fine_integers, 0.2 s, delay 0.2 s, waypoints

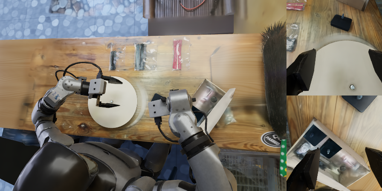R 258 -137 97, 0 -1 -100, 86 52 -1, 69. L 222 85 81, 23 -80 -56, -95 -32 6, 79. Camera 221 -146 708, 5 22 -97, 39 -90 -19
25772,-13706,9704,15449,27351,-152,6932,22203,8452,8098,19303,-13419,9675,7867

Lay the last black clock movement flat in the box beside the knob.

25511,-11966,9596,12392,28953,-31,7022,21826,10393,9290,20057,-12799,10393,7980
